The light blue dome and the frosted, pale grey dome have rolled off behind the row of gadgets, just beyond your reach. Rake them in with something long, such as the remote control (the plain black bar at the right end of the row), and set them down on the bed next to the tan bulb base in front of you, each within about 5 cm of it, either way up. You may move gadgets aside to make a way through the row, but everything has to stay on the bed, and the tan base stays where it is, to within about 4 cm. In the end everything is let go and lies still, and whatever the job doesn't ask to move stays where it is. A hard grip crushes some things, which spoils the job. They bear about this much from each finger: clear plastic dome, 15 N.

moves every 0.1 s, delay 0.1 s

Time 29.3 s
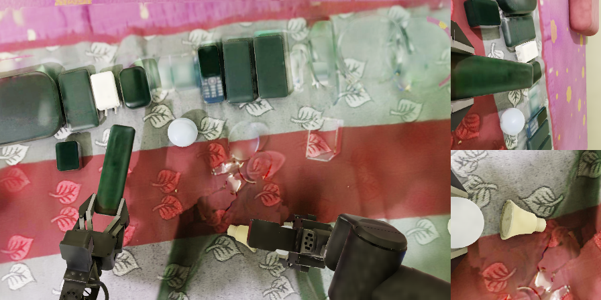C581 R534771247477597504517500599056e606674208 L449764266514547587599499485049e418675169

R494515501 L494523498497500501490
R492521502 L493531498496500501490
R494521502 L494530499497500501490
R497518502 L497525500
R499512503 L499516501
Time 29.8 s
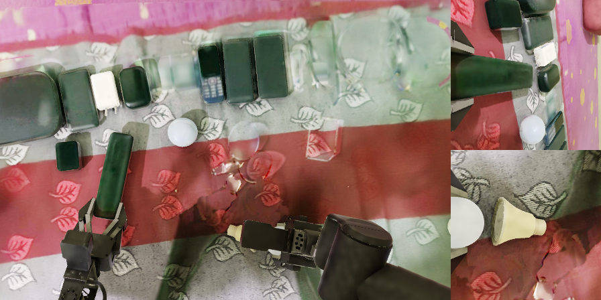C581 R531779246477597504517500599056e601677209 L446775264514550586599499485049e423679174

R499507503 L500510501
R499502503500499500527 L500505501499500500530
R500500502500499500527 L501503500499500500530
R499499502501500500524 L501501499499500500526
R500499502501500500508 L501501499500500500509
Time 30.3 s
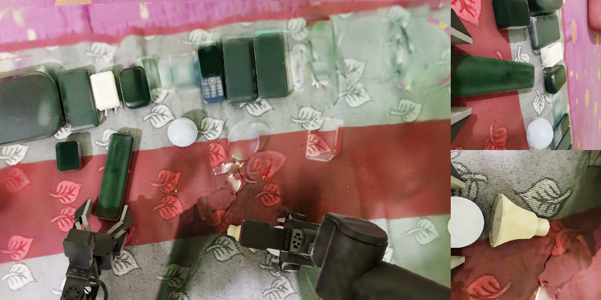C581 R531782247477597503516500599078e599678209 L446779265513551585599499485072e426681177

hold
L501502499
hold
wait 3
R501494500 L500493500
R501487500 L500486500
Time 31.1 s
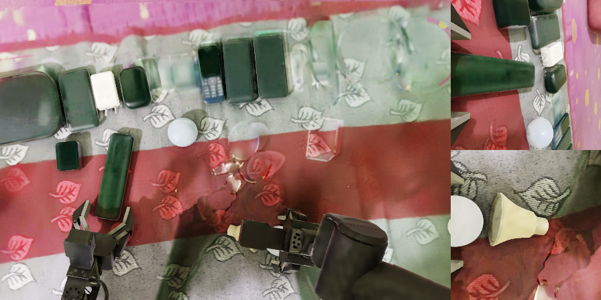C581 R531781247477597504516500599082e600678209 L447778265513550585599499485077e425681176

R504473500 L502478502498502501500
R507462500 L505474505496504502500
R512462500 L510479511495506503500
R516466499 L513490513493508504500
R519470498 L514495515493509504500
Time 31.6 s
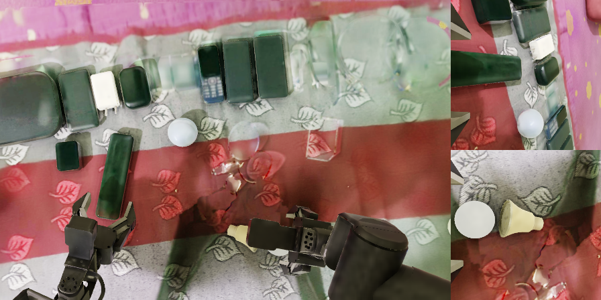C581 R535766247477597504516500599082e608673209 L450770267517557580598502478077e416675173

R520471498 L514495518494508504500
R522471498 L515496517493508505500
R523471499 L515496518493509505500
R515481499 L509496514497506503500
R515481499 L510497514496506503505
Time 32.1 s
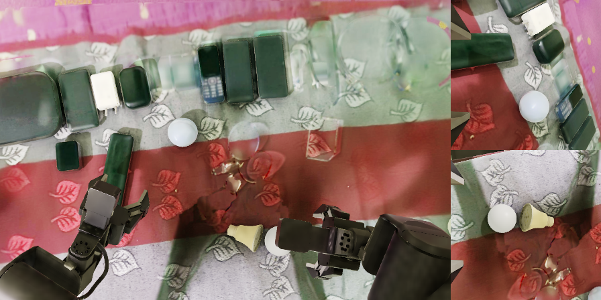C581 R545752247477597504516499599082e619663207 L456769275522569569593506464077e411675182

R519475498 L514500513492508504505
R523473500 L516495521493509504500
R518478499 L518496523492511506500
R514483499 L521497525490513507500
R507491500 L524494530490514507500
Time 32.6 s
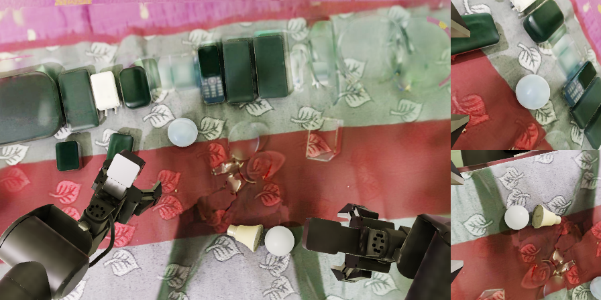C581 R553741246477597504516500599082e627653206 L463770281526581553585507448081e411677194

R503497500 L524494531489513507500
L522496529489513507505
L520496527491512506505
L513497520494508505500
L511498515495506504500
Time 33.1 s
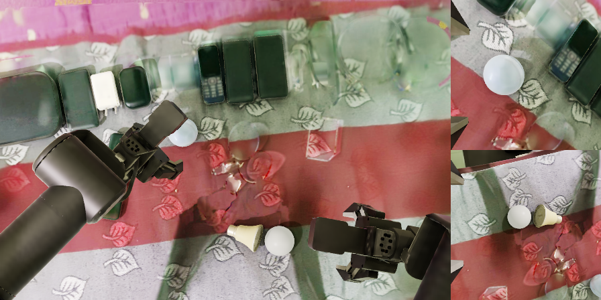C581 R554739246477597504516500599082e628651205 L474769293525592530571504429085e419679219

L509500511495506504500
L508499512496505503500
L506499510497504503500
L504499507497504503500
L504500505498503502500
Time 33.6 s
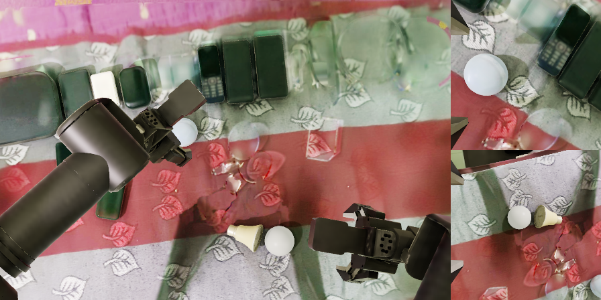C581 R555739246477597504516500599082e628651205 L479769298522595520564502423085e425677230

L503500505498502502500
L503500504497502501500
L504499506498503501500
L502500506499502502500
L502500503
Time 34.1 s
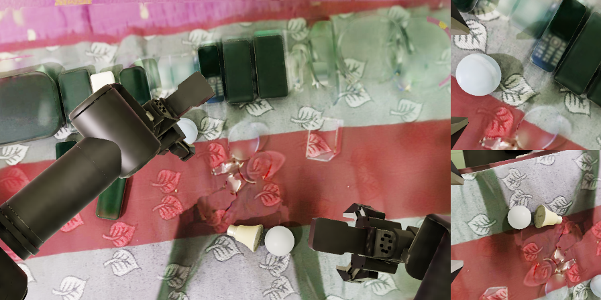C581 R555739246477597504516500599082e628651205 L481769300521597515560500420085e428675236

hold
hold
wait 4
L500505500
L500509501
L503517501
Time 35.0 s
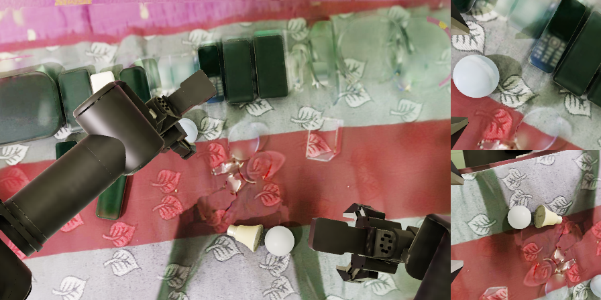C581 R555739246477597504516500599082e628651205 L481770300520597515560500420085e430675237

L504522503
L504524501
L502522502
L502515501499500500460
L501509501500500500460
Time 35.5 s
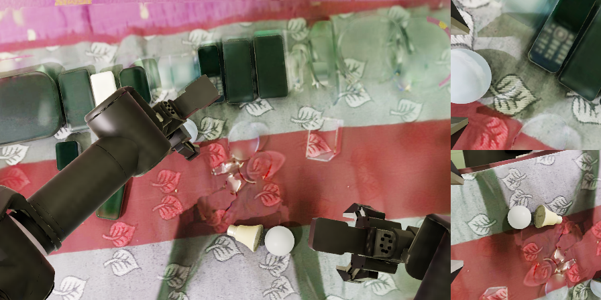C581 R555739246477597504516500599082e628651205 L482780301520597515560500420081e437676238

L501504502501500500460
L501502500500500500460
L500501499500500500460
L500501499500500500460
L500501498
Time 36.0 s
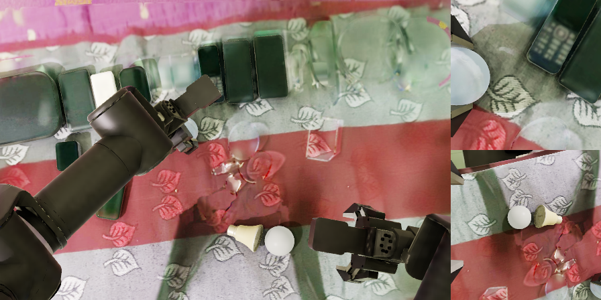C581 R555739246477597504516500599082e628651205 L482781302520597515560500420058e438676239

L500501498
L500497498
L500492498
L502481498
L504471497
L507467494
L509467492
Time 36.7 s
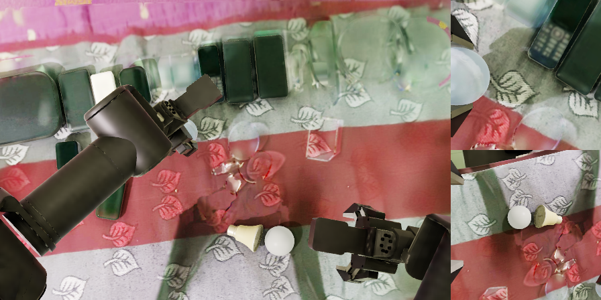C581 R555739246477597504516500599082e628651205 L483773300519597515560500420058e434676237

L508475492
L507483494
L503493497
L502497500
hold
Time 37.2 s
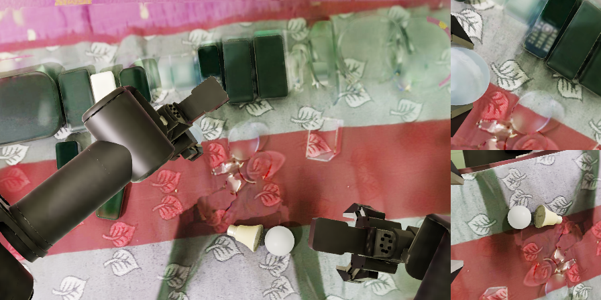C581 R555739246477597504516500599082e628651205 L486765296520597515559500420058e430676235

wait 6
L501500493
L503500485
L506501472
L508501465
L508502464
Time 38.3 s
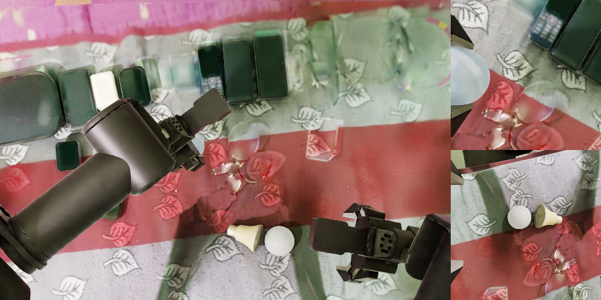C581 R555739246477597504516500599082e628651205 L487764290519597516560501420058e428678230

L509502464
L508501464
L509501461
L506501475
L506501474
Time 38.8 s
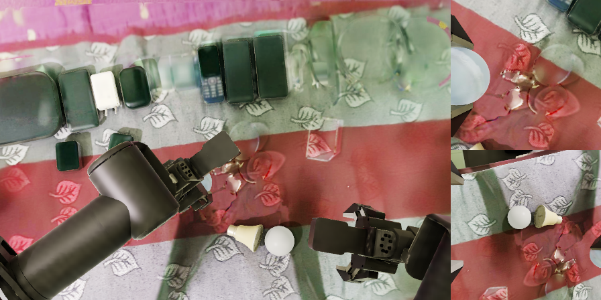C581 R555739246477597504516500599082e628651205 L491765272520597515560501420058e427682218

L507500471
L509502461
L506501474
L506502475
L507502471e497501484
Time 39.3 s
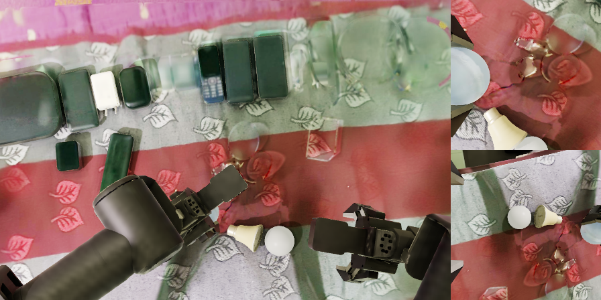C581 R555739246477597504516500599082e628651205 L494765259520597515560500420058e427684209

L510503461e498501479
L506502475
L509506476
L512510474
L514512468
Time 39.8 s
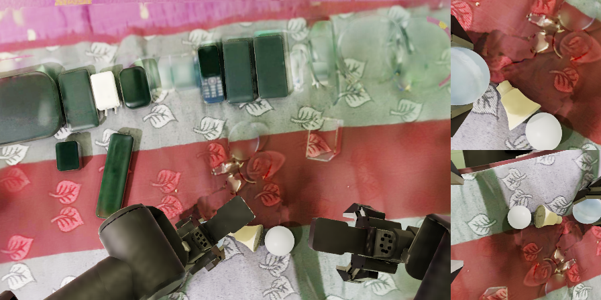C581 R555739246477597504516500599082e628651205 L497767246520597516560501420058e427685201

L513520477
L513527487
L509527494
L505524499
L502516503
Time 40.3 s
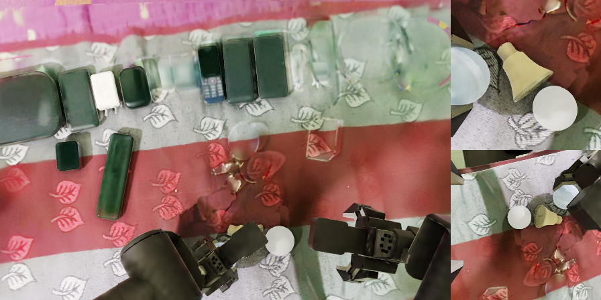C581 R555739246477597504516500599082e628651205 L502778238520597515560500420058e431686197

L502510501
L501504501500500500525
L501501500500500500525
L501500500500500500522
L501500500500500500507
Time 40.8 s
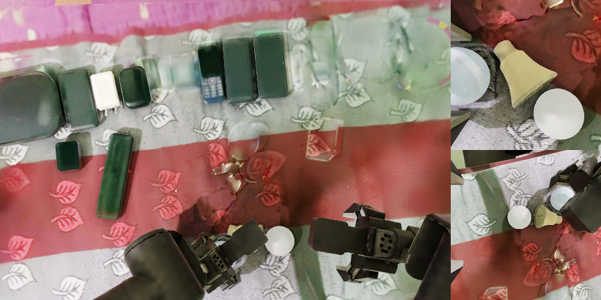C581 R555739246477597504516500599082e628651205 L502781239520597515560500420078e432687198

hold
hold
hold
L500495500
L500489500
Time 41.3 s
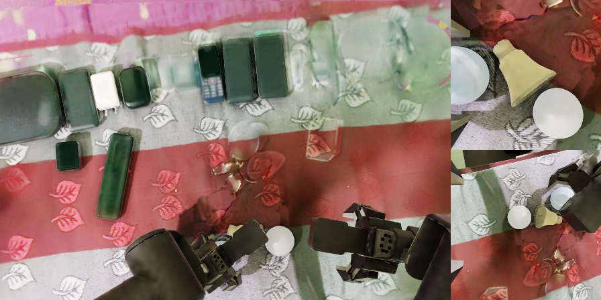C581 R555739246477597504516500599082e628651205 L503781239520597515560500420081e432687198

L499475499
L496466497
L491459493
L486456490
L479455486e475490485
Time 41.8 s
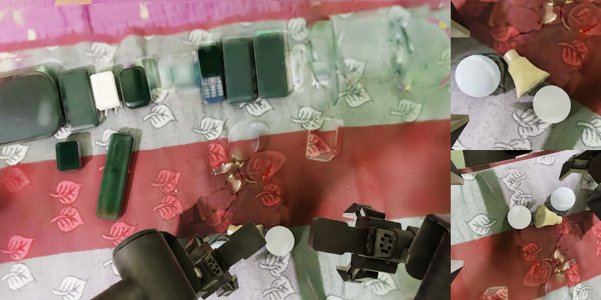C581 R555739246477597504516500599082e628651205 L500766237519597515560500420081e428685195

L477455484e474488483
L475458485
L478459485
L484471489
L485480496
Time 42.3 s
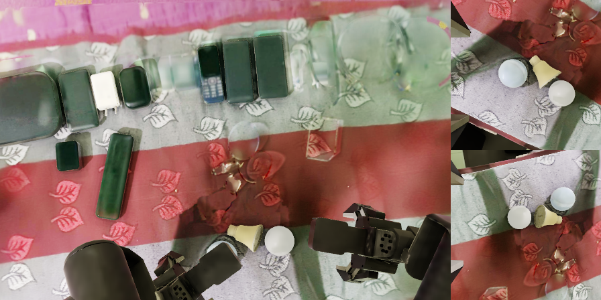C581 R555739246477597504516500599082e628651205 L490746228520597514560499420081e417680188

L492490500
L497497501
hold
hold
hold
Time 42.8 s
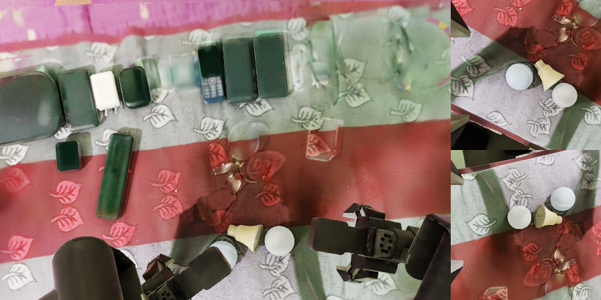C581 R555739246477597504516500599082e628651205 L487742228520597515560500420081e413678189

hold
hold
hold
hold
hold
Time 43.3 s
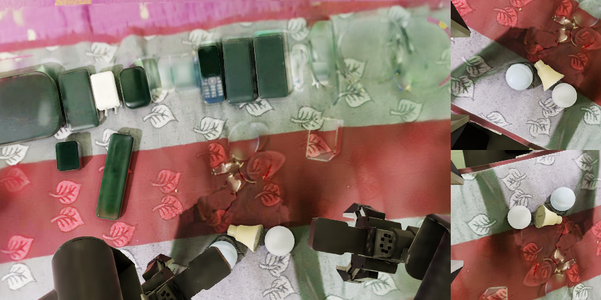C581 R555739246477597504516500599082e628651205 L487742228520597515560500420081e413678189

hold
hold
hold
hold
hold
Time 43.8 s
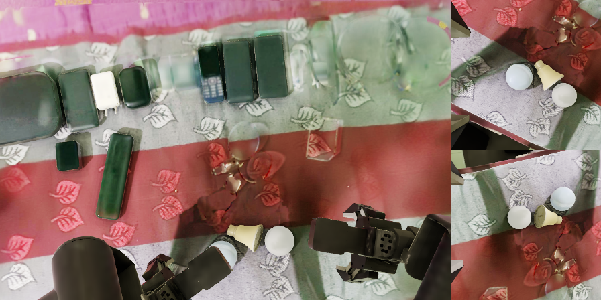C581 R555739246477597504516500599082e628651205 L487742228520597515560500420081e413678189

done
